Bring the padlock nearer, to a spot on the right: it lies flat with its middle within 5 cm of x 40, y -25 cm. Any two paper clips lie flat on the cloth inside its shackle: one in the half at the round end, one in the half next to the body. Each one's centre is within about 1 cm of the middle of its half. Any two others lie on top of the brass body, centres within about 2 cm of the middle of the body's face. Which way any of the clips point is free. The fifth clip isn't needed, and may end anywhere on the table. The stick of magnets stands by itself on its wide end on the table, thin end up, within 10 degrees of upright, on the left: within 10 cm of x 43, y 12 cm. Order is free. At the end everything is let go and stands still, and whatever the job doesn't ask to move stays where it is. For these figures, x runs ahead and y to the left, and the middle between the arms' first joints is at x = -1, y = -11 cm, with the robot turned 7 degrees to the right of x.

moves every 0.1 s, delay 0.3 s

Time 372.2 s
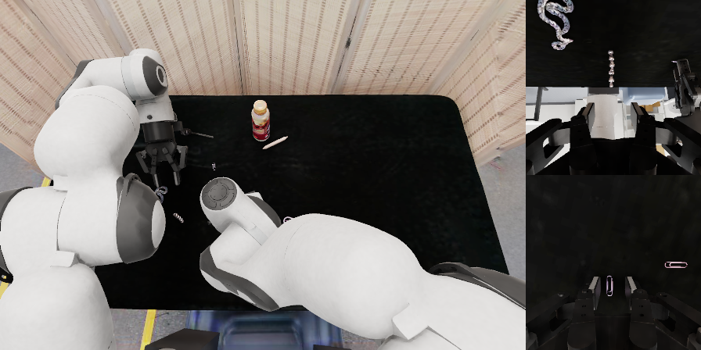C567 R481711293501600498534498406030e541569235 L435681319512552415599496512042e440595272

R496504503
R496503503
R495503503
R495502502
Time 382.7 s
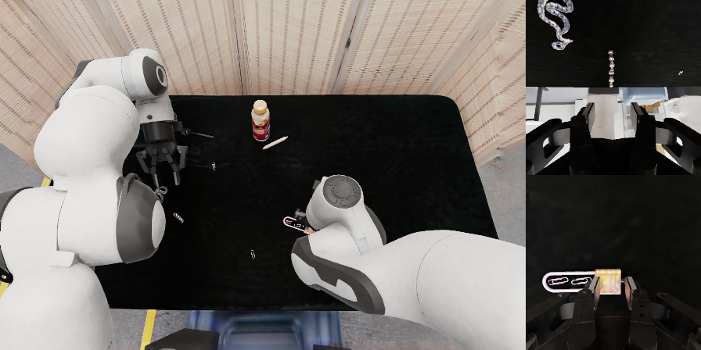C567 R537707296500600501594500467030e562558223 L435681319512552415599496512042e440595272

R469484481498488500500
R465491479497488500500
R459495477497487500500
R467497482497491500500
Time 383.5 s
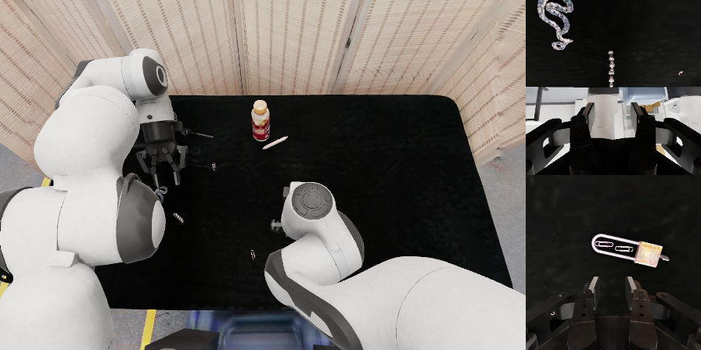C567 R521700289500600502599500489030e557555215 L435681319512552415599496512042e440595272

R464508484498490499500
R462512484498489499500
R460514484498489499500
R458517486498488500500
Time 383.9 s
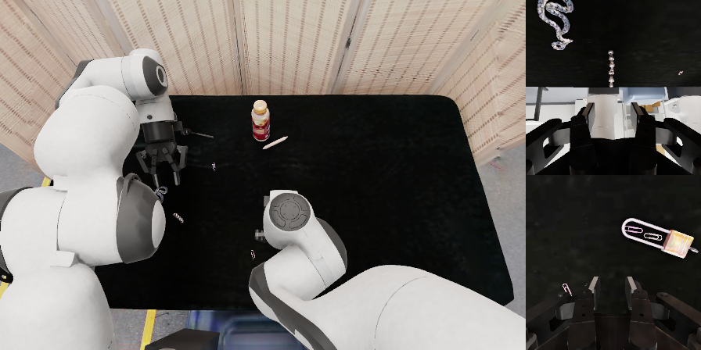C567 R510700283500600502600500501030e554555215 L435681319512552415599496512042e440595272

R460518490498488501500
R464518495498489501500
R474515499498493502500
R479515502498492502500
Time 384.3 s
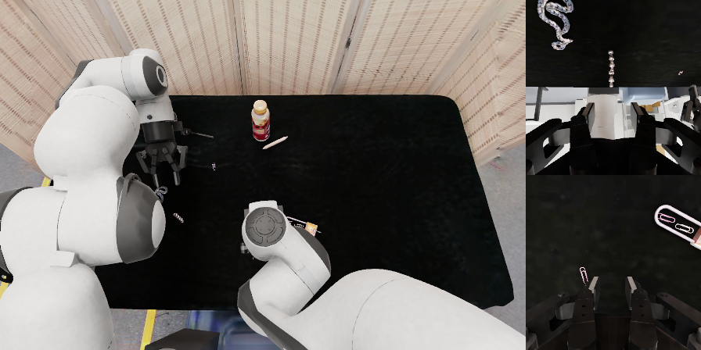C567 R502702278501600502599498513030e552556217 L435681319512552415599496512042e440595272

R483516503499490501500
R485515504499489501500
R486513504499492501500
R489512505498495501500
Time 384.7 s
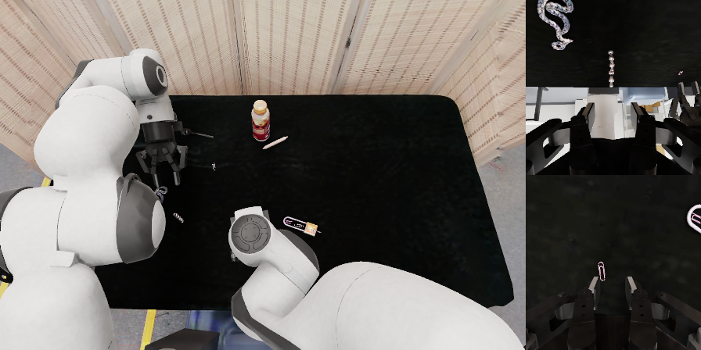C567 R496706276501600501597499523030e551558221 L435681319512552415599496512042e440595272

R491511506499497501500
R492510507
R492510507
R492510506
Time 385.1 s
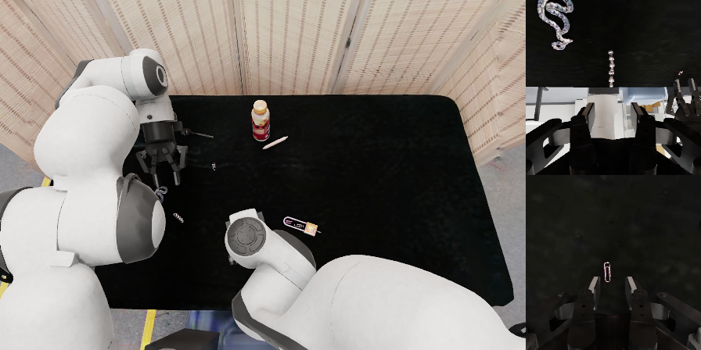C567 R495708275501600501596499529030e550559224 L435681319512552415599496512042e440595272

R491510506
R491510505
R491510505
R492510505
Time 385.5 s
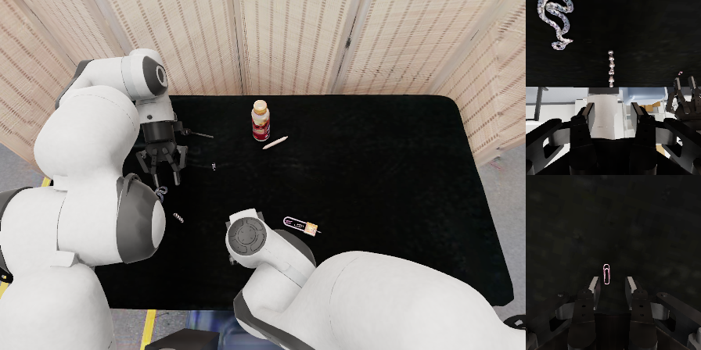C567 R495709275501600501595499531030e550560225 L435681319512552415599496512042e440595272

R492510506
R492509506
R491508506
R491508505
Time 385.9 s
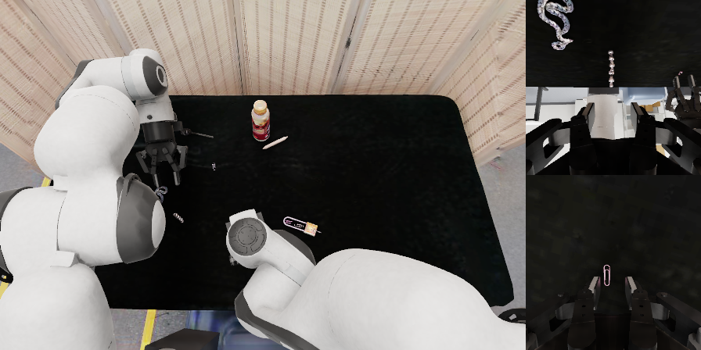C567 R495711275501600501595499532030e550561226 L435681319512552415599496512042e440595272

R491507505
R491506505
R491506505
R492505505
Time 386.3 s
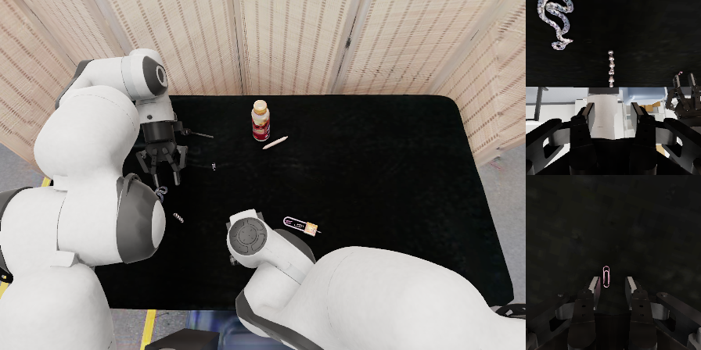C567 R495711275501600500595499532030e550561227 L435681319512552415599496512042e440595272

R492506505
R492506505
R492506505
R492506505
R491505505
R492505504
R494504503
R497503502
R498502502
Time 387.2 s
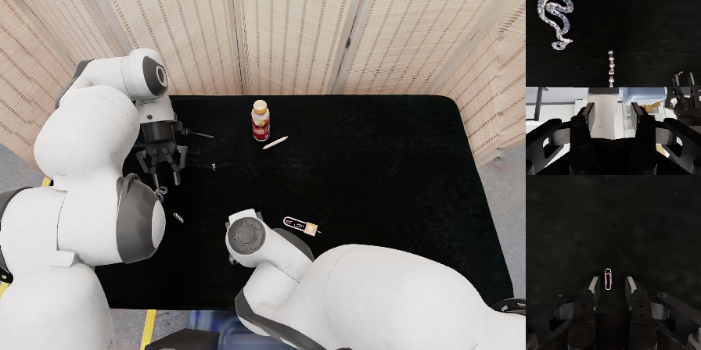C567 R494712276501600500595499532030e549562228 L435681319512552415599496512042e440595272

R498501502
R498501502
R498501502
R498501502
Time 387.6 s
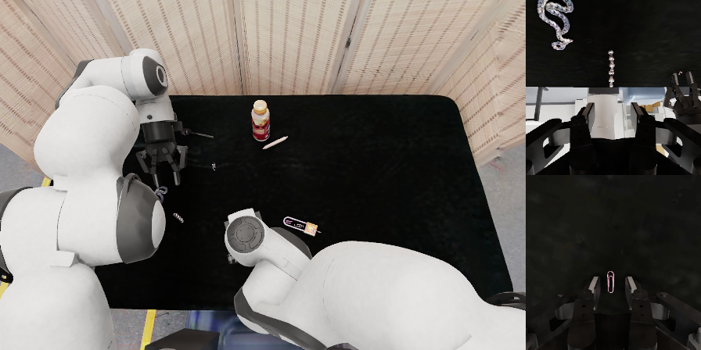C567 R493713276500600500595500531030e549563229 L435681319512552415599496512042e440595272

R498501502
R498501501500501500470
R498501501500501500470
R499501500500500500473
R497502499499500501483
R496502498499500501492
R497502498499500501493
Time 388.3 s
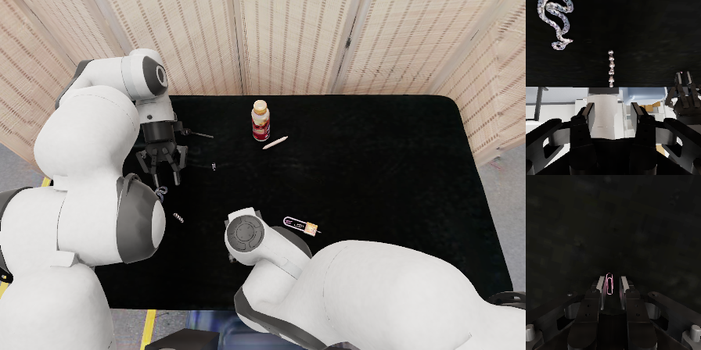C567 R494713277501600500595499531012e549563229 L435681319512552415599496512042e440595272

R497502498499500501493
R497502498499500501493
R497502498
R497502498
R497502498
R497502498
R498493499499503501493
R499484499499507501493
R510475504499512501493
R524466510500516500493
R540466515500517498493
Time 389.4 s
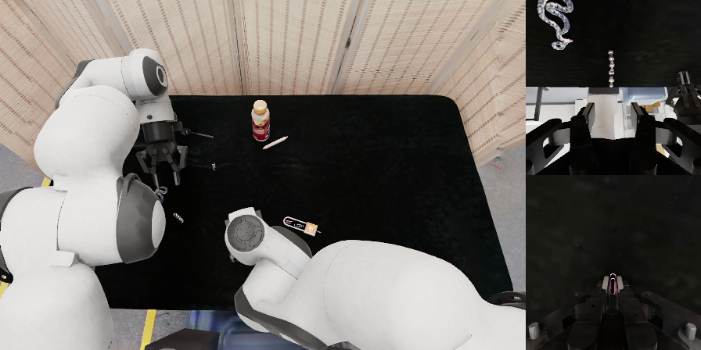C567 R493712277500600500595500530007e550562229 L435681319512552415599496512042e440595272

R552468515500516497493
R555474511500513497493
R556480509499512497493
R555485507499511497493
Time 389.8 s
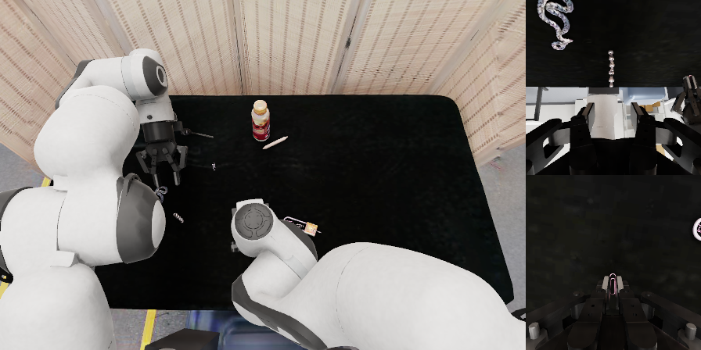C567 R496707282497600500599503514007e552560225 L435681319512552415599496512042e440595272

R554487508499511497493
R555491509499512498493
R555493509499513498493
R549495507498512498493
